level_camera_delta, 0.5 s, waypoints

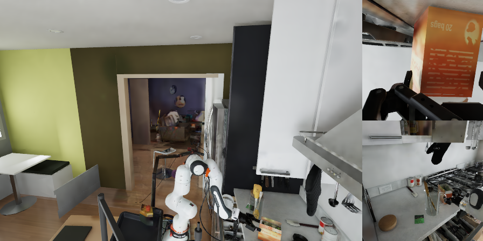R 576 1033 1073, 91 22 -36, 34 9 93, 90. Camera 1117, 0 22 97, 100 0 0

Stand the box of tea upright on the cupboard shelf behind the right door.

R523503488510519496500
